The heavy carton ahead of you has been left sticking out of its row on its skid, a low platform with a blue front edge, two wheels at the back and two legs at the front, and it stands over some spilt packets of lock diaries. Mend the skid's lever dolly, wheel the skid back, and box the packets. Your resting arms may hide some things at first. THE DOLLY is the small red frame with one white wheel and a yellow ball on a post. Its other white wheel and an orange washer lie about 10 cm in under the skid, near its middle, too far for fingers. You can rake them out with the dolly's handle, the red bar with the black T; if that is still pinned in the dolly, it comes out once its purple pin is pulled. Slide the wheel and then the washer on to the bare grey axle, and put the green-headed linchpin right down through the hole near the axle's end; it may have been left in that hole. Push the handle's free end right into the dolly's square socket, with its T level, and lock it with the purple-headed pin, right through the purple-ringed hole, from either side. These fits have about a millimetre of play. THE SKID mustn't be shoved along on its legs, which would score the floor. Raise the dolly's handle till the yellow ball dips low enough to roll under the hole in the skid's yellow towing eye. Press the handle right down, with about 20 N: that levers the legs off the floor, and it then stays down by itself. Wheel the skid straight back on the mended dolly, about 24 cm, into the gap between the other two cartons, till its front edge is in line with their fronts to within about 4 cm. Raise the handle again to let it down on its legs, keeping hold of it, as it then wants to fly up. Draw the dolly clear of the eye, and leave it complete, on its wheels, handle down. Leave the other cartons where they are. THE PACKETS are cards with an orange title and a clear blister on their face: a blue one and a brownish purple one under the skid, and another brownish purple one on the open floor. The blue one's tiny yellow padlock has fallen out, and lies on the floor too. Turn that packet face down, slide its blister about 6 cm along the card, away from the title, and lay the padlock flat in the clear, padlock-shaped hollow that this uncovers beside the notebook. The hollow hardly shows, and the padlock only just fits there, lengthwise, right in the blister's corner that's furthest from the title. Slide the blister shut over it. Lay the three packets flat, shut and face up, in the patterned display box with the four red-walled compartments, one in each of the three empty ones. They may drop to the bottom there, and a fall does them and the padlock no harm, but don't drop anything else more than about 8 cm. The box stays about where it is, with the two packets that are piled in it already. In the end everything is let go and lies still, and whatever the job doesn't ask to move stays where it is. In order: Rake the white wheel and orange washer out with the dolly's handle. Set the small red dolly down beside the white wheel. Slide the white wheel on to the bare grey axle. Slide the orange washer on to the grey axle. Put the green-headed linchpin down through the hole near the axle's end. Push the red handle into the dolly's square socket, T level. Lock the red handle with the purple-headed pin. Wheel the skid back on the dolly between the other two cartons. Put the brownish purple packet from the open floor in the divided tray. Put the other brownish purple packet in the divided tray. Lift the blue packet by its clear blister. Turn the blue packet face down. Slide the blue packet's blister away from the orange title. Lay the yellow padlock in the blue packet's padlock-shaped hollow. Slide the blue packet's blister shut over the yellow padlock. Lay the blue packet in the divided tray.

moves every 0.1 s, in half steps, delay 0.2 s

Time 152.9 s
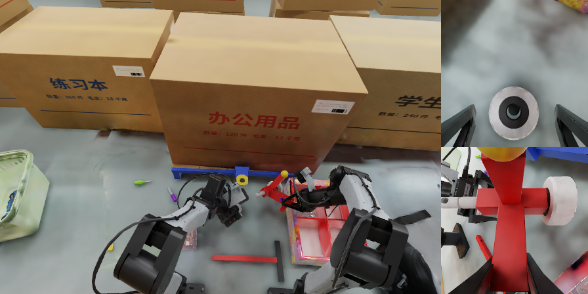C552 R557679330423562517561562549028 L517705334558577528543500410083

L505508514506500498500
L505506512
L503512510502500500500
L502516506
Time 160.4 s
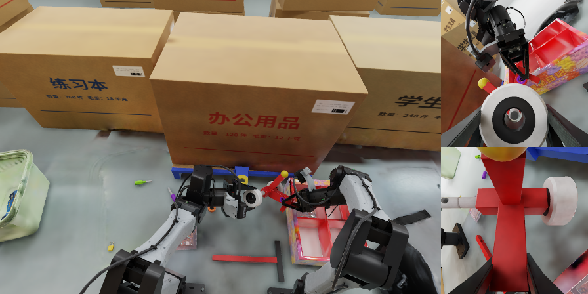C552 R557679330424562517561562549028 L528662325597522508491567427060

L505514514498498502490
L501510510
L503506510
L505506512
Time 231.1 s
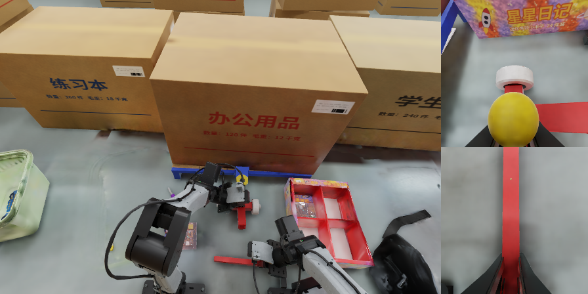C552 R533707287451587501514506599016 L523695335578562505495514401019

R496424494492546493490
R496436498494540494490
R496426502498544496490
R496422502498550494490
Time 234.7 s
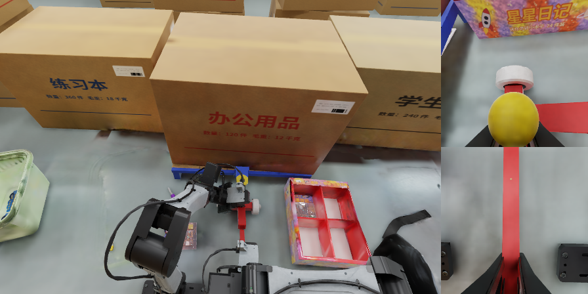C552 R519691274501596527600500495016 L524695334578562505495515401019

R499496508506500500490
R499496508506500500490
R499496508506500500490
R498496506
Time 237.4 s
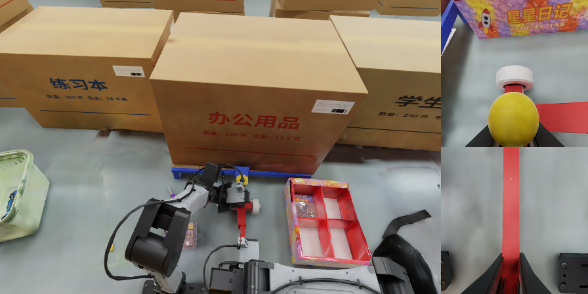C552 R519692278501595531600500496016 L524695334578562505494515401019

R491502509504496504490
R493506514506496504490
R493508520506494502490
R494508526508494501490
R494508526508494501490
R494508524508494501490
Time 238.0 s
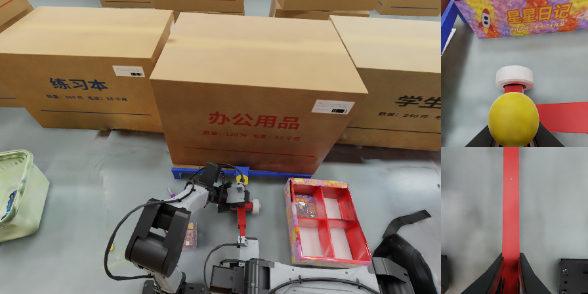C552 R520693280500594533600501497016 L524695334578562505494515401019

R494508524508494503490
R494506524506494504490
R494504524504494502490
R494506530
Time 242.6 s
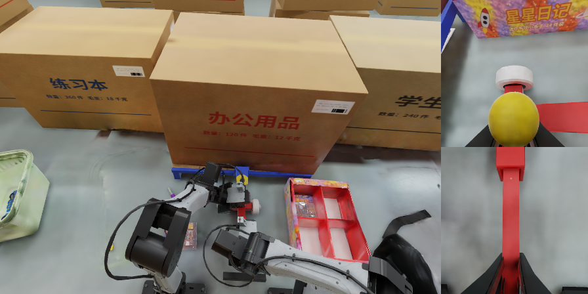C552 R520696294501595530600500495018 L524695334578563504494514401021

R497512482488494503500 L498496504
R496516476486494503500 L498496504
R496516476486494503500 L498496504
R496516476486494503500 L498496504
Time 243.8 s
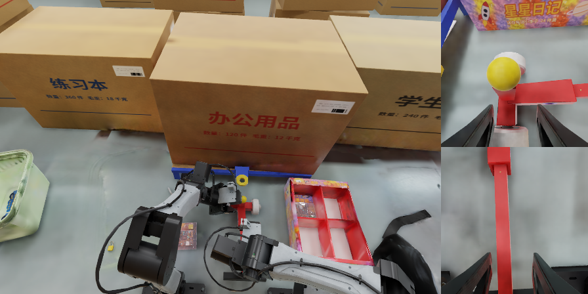C552 R522687288504596529600498492045 L514691332577564507498512401045

R494486444509482485500 L462504474490464501500
R502492466515484479500 L459502481492456503500
R509494483522482473500 L453502483492450503500
R509494485526474466500 L442508474490442505500
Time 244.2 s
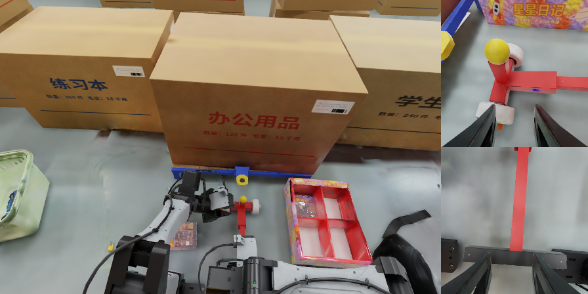C552 R518684277501595531600497505045 L509689327576563516514509401040

R509494491528472466500 L438508472488440505500
R510490499530472466500 L438508476488438505500
R510490503532470466500 L436512474486436505500
R510490505532468464500 L434516476484436503500
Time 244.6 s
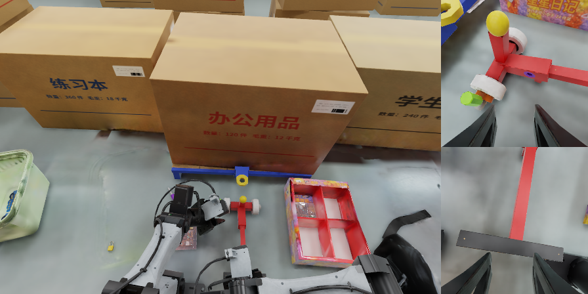C552 R518685273509591540596482519045 L502690321570564532536506407040

R510488507534466464500 L432520476482434503500
R511488509534464462500 L433522484482434503500
R509486509534462462500 L433522486482434503500
R509486509532462460500 L432520496482432503500
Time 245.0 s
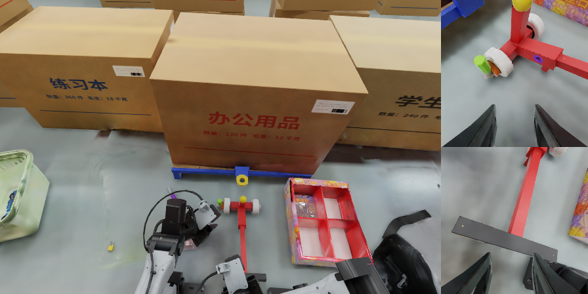C552 R518686271514584553588465531045 L494691316559565547560503420040

R509486509532462460500 L428520501484432503500
R509488511533460458500 L429518511486432503500
R509488511533460458500 L429518515486432503500
R511488511535460456500 L431514524488432503500
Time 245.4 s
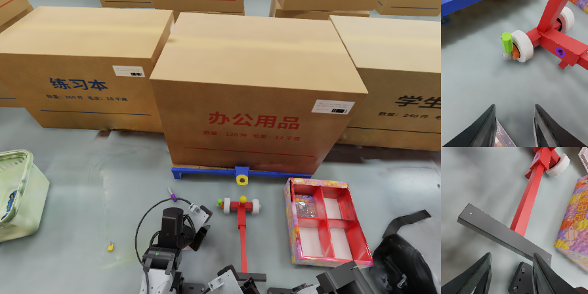C552 R518687269515573566573447543045 L486693316543568559582499442040

R513488513535460456500 L430508533492432503500
R513488513535458454500 L431506545494432502500
R513486511535458454500 L431500554498432502500
R511486511535458454500 L430492569500432504500
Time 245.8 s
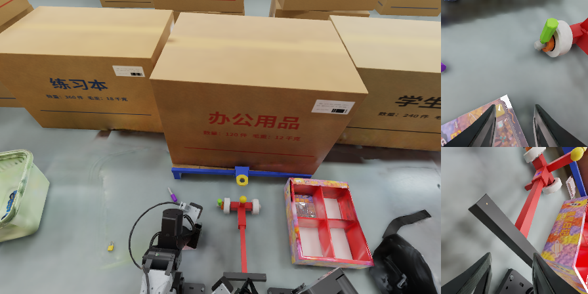C552 R518688269513564576557433547045 L479696318527573562593495465040

R509486509537458454500 L431482579506432504500
R509486509537458456500 L432472591508432503500
R507486510537458456500 L432466597512432505500
R505492508535458456500 L434468596512432505500
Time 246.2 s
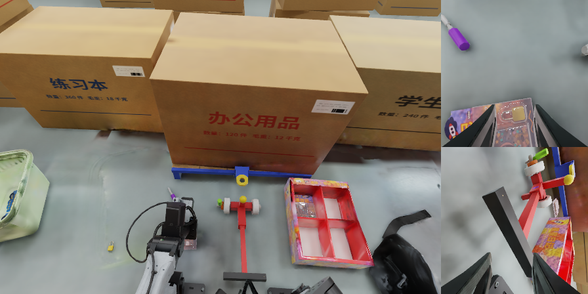C552 R518689268505551586532418547045 L470702324507582557600494495040

R501500508535460456500 L432468595512432507500
R501498508528470466500 L431470587510434507500
R499492508521482479500 L435472576510440507500
R498488506513490487500 L442472564510446507500
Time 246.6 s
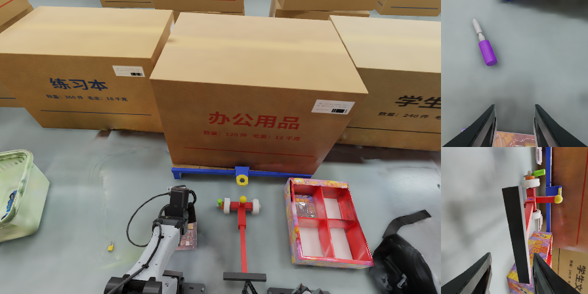C552 R519691267498541591512410541045 L465703334493584554598496519040

R498486506511494489500 L455474543510460507500
R500488506511494489500 L460476537508468507500
R500488506511494489500 L462478532506472508500
R502488506511496491500 L462480532505472510500
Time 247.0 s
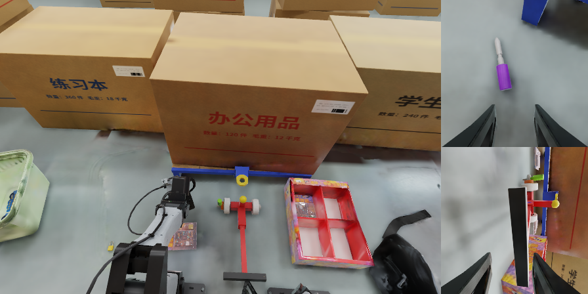C552 R519691268496539592507408539045 L460703342483584551593497537040

R502488506509496491500 L464480530505474510500
R504490504506498494500 L465482524505476510500
R504492502 L465482524503478510500
R502496502 L465482524503478510500
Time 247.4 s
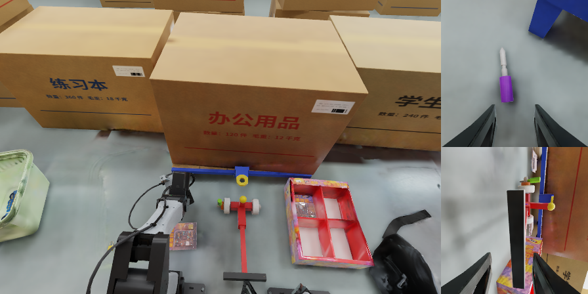C552 R518690268495536593503407536045 L458703346479584549590497544040

L467482520503480510500
L471482514505482510500
L472482508505484510500
L474482508505486510500
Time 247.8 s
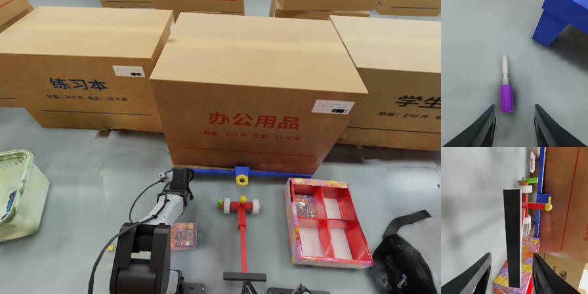C552 R519689268495534594502406534045 L457703348476585548588498548040

L476484508505488510500
L476482508505488510500
L478484507503490508500
L484490505502492506500
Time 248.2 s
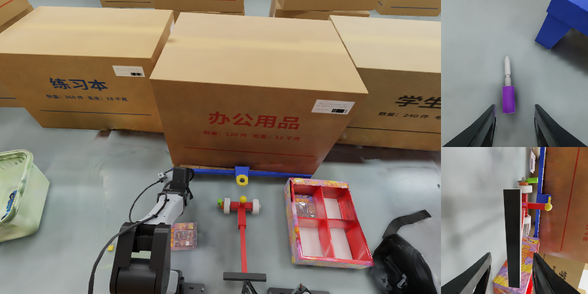C552 R519689268495534594502406534045 L456703348474584547587498550040

L492496501
L498502498
hold
L502504498
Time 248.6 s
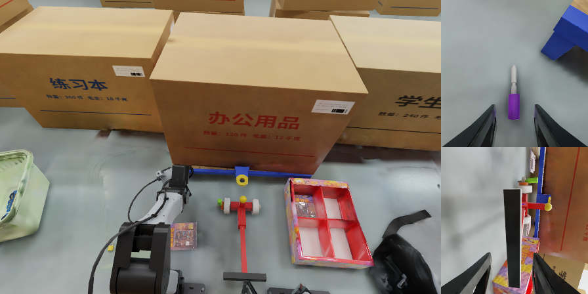C552 R519689268495534594501406534045 L453701349469582548584500554040

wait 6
R495502510502498504500 L502506506504502498500
R489504521504494506500 L505512514508504497500
R492506533508496505500 L505528510506504498500
R492508535508498505500 L502540504
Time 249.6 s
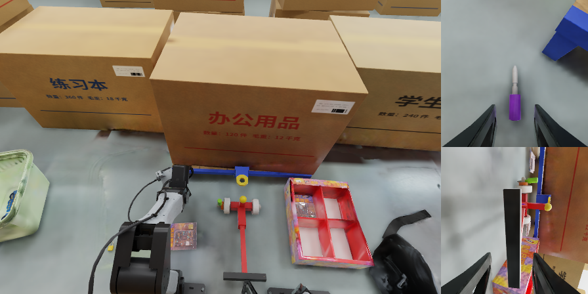C552 R519689269495534594501406534045 L453701350469582548584500554040

R492508531508498505500 L502542498
R491508519506496504500 L502526502
R491508515506496502500 L500518504502502500500
R493508514508498501500 L500516504
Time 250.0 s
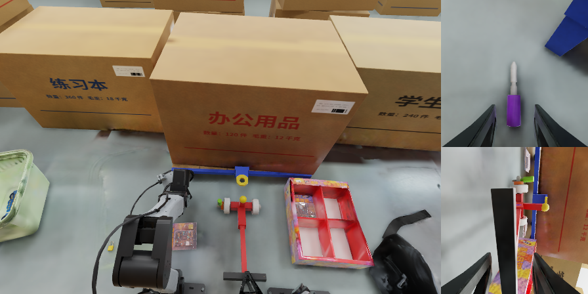C552 R519690274495530595502405530045 L453707349470582548584500554040

R495510516508500499500 L500520500
R497510516508500497500 L500522496498502500500
R497510514508500499500 L500522494
R497510514508500499500 L500522496
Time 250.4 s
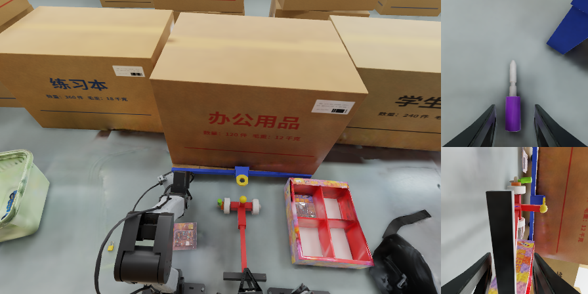C552 R519690277495527596502404527045 L453709350470582548584500554040

R497510510506500500500 L500518496
R496508506 L500512498
R496506504 L500506500
R498506502
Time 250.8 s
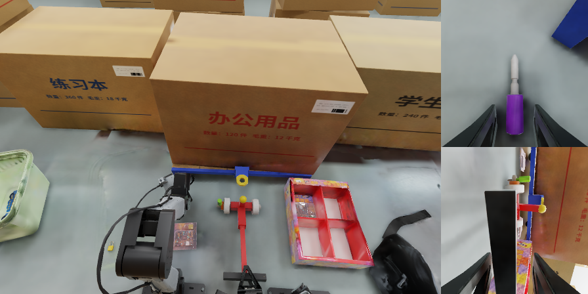C552 R519691279496525597500403525045 L453711349470583548584500554040

R498506502 L500504498
R498506502 L500506496
R498504502 L500506496
L500504498
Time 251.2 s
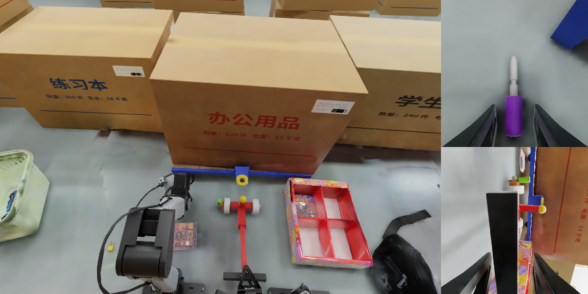C552 R519691279495524597500403524045 L453711349470582548584500554040

hold
hold
hold
hold
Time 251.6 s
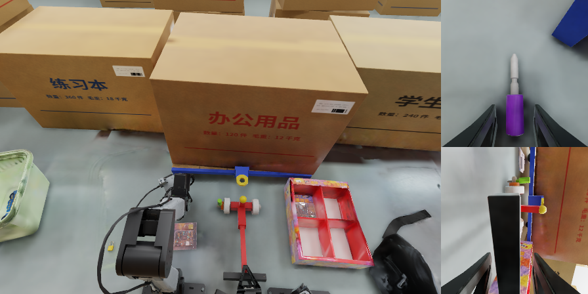C552 R519692279495524597502403524045 L453712349470582548585500553040

R502500500500500500460 L500500500498500498460
R502500500500500500460 L500500500498500498460
R500500500500500500477 L502500498498500500483
R500500498500500500485 L502500498498500500485
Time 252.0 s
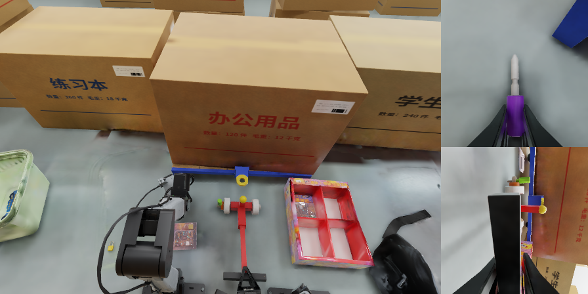C552 R519692279495524597501403524020 L453712349470582548585500553016

R500500498500500500485 L502500498498500500485
R500500498500500500485 L502500498498500500485
L503492490490506501490
L505482480484512503490
L519458479492526505490
L529438478504538506490
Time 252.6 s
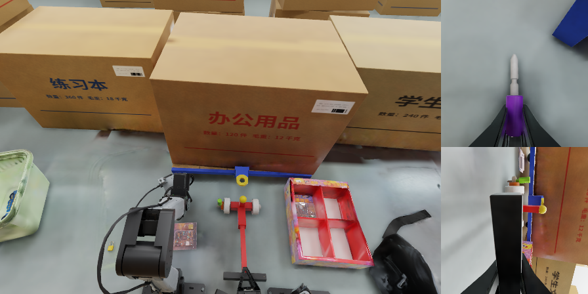C552 R519692279495523597502403524016 L453712349470583547585501552015

L537436476512548507490
L540452467514552507490
L543474457510554507490
L543482453508554507490
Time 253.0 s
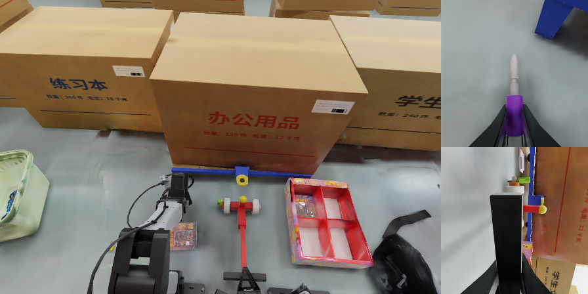C552 R519692279495523597502403524016 L456704345476582552592502538015

L543478455510556507490
L545476459512558507490
L545476459512560507490
L545480459511560509490
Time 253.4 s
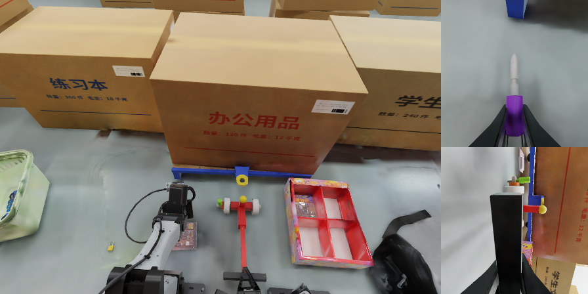C552 R519692279495523597502403523016 L462702336488580558599504514015

L548482461511560509490
L548486463510560507490
L548488465510560507490
L550490467512560507490
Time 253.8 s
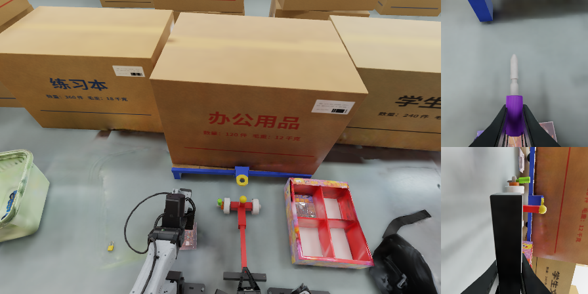C552 R519692279495523597502403523016 L468698329504577564598509484015

L550490473514560507490
L548490475514560507490
L549492481514560507490
L547492483516560507490
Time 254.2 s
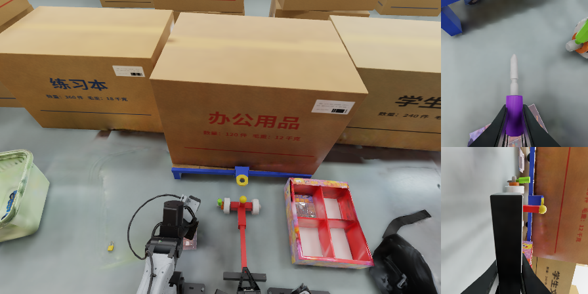C552 R519692279495523597502403524016 L474697324517575564591513460015

L549494487516560507490
L550492491518560505490
L552492495520560505490
L552494499520560505490
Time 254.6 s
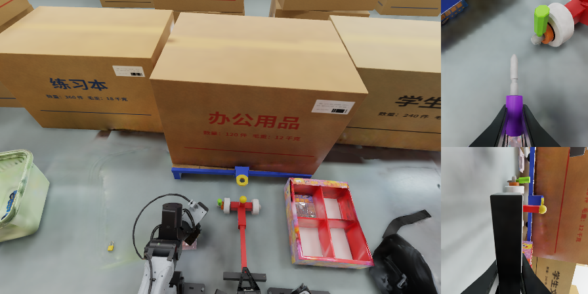C552 R519692279495523597502403524016 L480697321533573559574519435015

L550496505520560505490
L553494509522562505490
L553490515526562502490
L553484521528562502490
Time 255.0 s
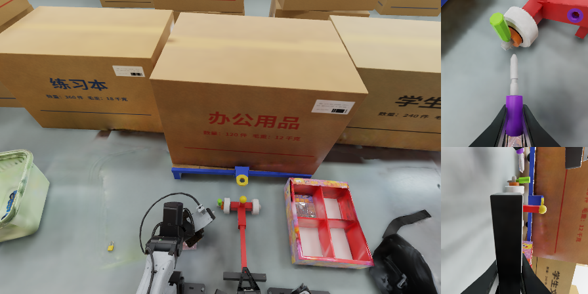C552 R519692279495523597502403524016 L485700319544574551556521420015

L556478526530562500490
L556474530532562500490
L542470527528546498490
L539474522526542496490
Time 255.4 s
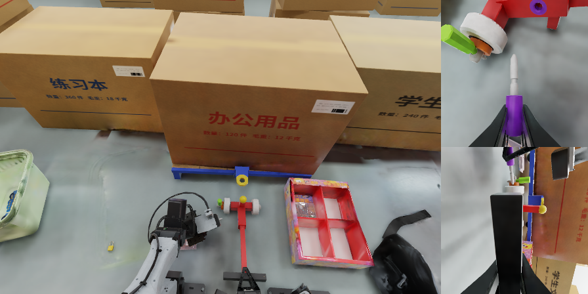C552 R519692279495523597502403524016 L491704318553576537532523408015

L537476518524540496490
L539482516520540497490
L533480514518532495490
L531478514516526495490
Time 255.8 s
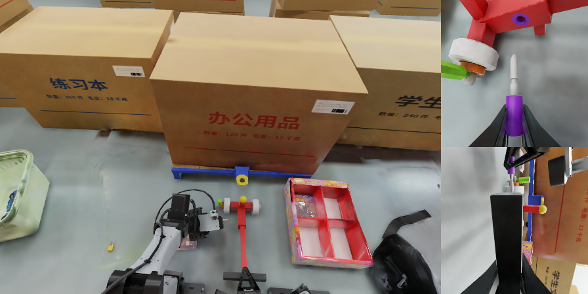C552 R519692279495523597502403524016 L494704319558575530513528405015

L531480514514524493490
L533482514512524493490
L531486514508522494490
L527484512510518493490
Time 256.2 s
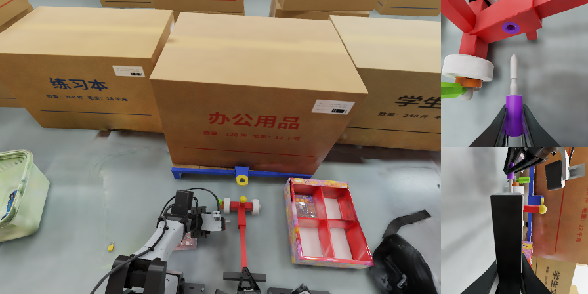C552 R519692279495523597502403524016 L497705320560576525502531405015

L523482511509514491490
L518480507507510492490
L516480507507508492490
L516480507507506492490
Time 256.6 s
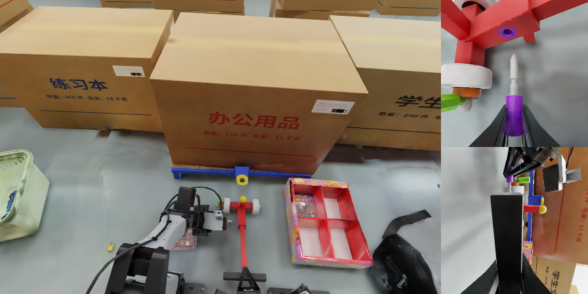C552 R519692279495523597502403524016 L498706321561576522495531405015

L516480505505506492490
L514482505505504492490
L510484507506502494490
L506490506
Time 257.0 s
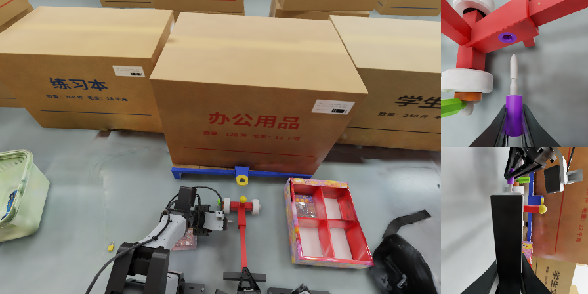C552 R519692279495523597502403524016 L500704321564574521494532405015

L502494504
L500494502
L498496502
hold
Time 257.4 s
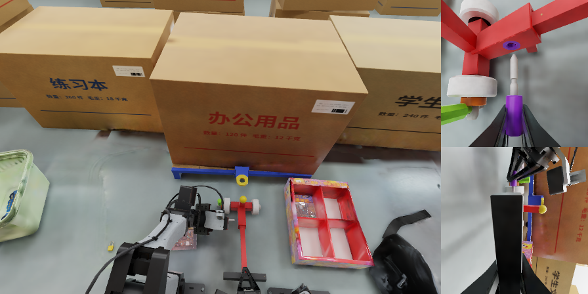C552 R519692279495523597502403524016 L501703322565573522494534406015

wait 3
L502500504500496500490
L508500505500494500490
L512500503
L514502497500498502490
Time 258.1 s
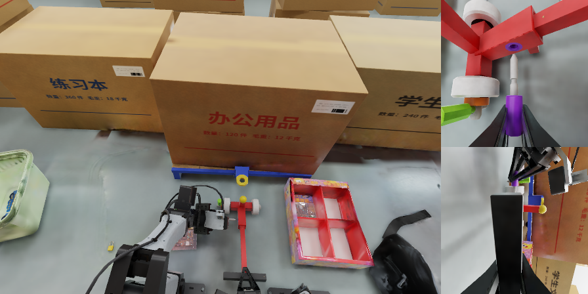C552 R519692279495523597502403524016 L501702322566572523495535406015

L510506493
L504508494
L502510494
L500510494
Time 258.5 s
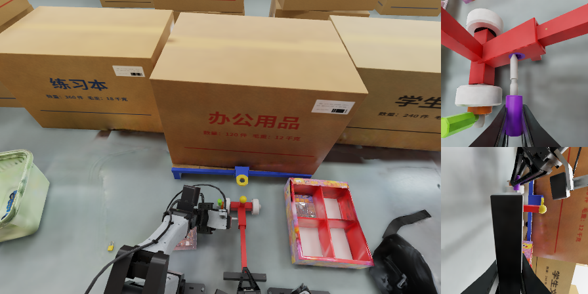C552 R519692279496523597502403524016 L503702322566572523494535407015

L500510494
L500510494
L500510494
L500508494
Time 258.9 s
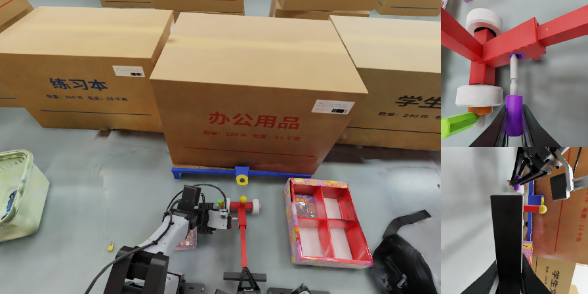C552 R519692279496523597502403524016 L504702322565572524495535407015

L500506494
L498506496
L496504500
L496502500
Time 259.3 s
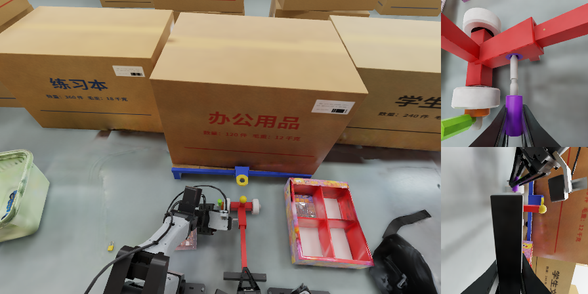C552 R519692279496523597502403524016 L504702322565572523495535407015

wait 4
L500502504500496500490
L503502510498490500490
L513500511500490500490
L523500509500492500490
L532498506
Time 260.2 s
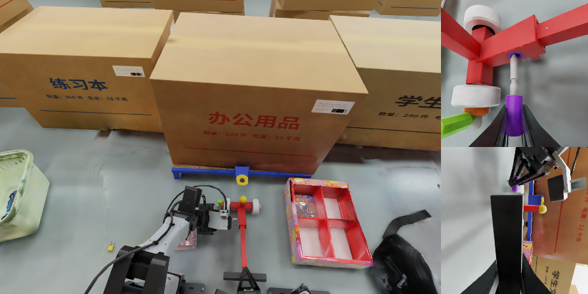C552 R519692279496523597502403524016 L504703322564572524497534406015

L533498508
L531498508
L529498508504498498490
L526500506
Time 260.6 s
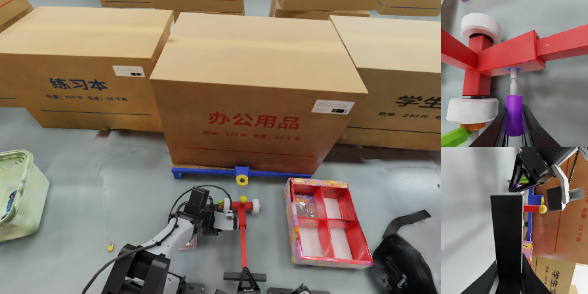C552 R519692279496523597502403524016 L509703321563573525498534406015

L520500507
L518500505502502498490
L520500505
L524500502
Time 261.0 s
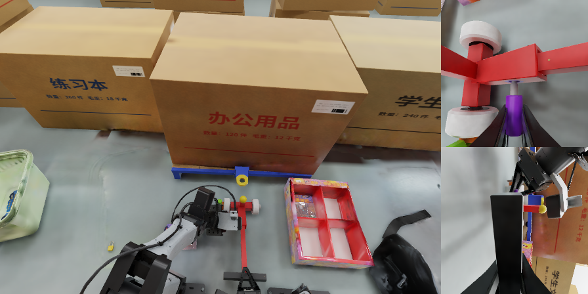C552 R519692279496523597501403524016 L511703321563573525498534406015

L524500500502504498490
L518500501
L514500501
L510500501
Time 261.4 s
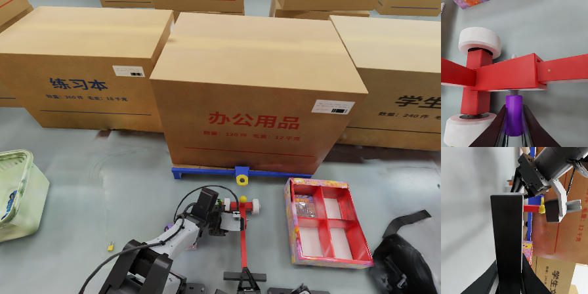C552 R519692279496523597501403524016 L513703321564573526497535407015

L510500501
L510500501
L510500501
L508500501
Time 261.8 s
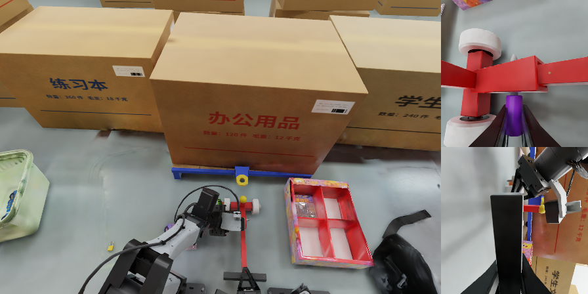C552 R519692279496523597501403524016 L514703321564573526497536407015

L504498500
hold
hold
hold
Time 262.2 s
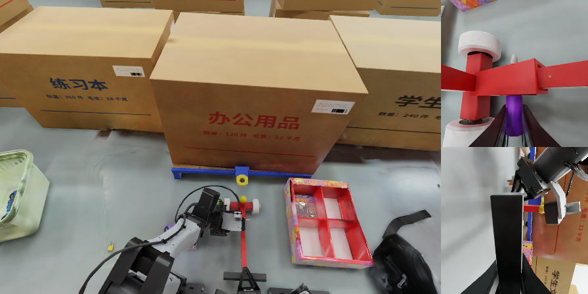C552 R519692279496523597501403524016 L515703321564572525497536407015

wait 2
L502500500498502500514
L502498500500502500511
L502498500500502500509
hold
